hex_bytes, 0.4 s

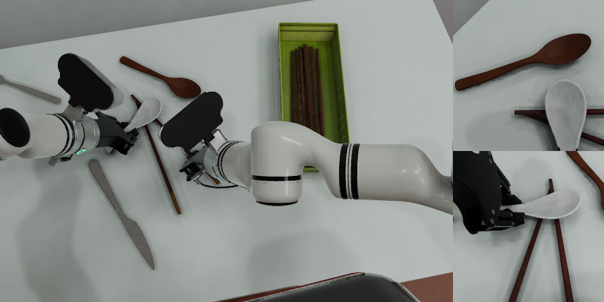R -56 769 304, -34 86 37, 74 0 67, 6. L -179 766 354, 28 86 43, 73 10 -68, 17. Camera 781, 0 92 38, 100 0 0

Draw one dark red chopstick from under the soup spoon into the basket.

73E7FA7708087F87FEFFF800800800800800800C66
